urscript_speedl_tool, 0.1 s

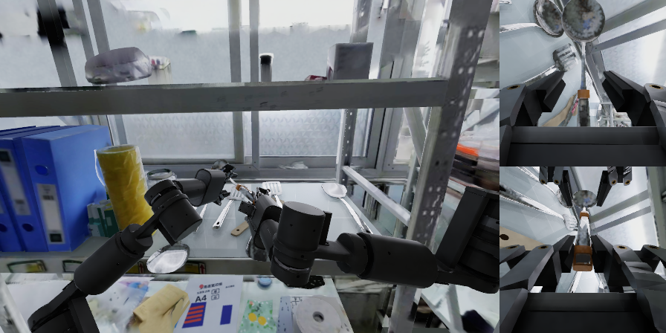R 5 304 580, -14 18 97, 38 -90 23, 21. L -73 290 674, 29 34 89, 39 -89 21, 54. Base. Camera 403, -1 32 95, 100 2 0

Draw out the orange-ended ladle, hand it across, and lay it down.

speedl(in_tool([0.000, 0.000, 0.000, 0.00, 0.00, 0.00]), a=5) # right
rq_move(255) # right
speedl(in_tool([0.011, 0.000, 0.078, 0.00, 0.02, 0.04]), a=5) # left
rq_move(74) # left
set_base([0.000, 0.000, 0.00])
